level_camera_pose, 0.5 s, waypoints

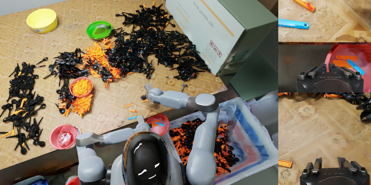R 9 1264 665, -26 86 43, 86 1 50, 41. L 32 1354 444, 11 91 39, 94 -23 27, 8. Camera 1293, -2 87 48, 100 2 0
R502816416474586543586501550041 L508839361511591539594477527008

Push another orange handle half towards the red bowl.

R502820416474586543586500551040 L508839361511591539594477527000
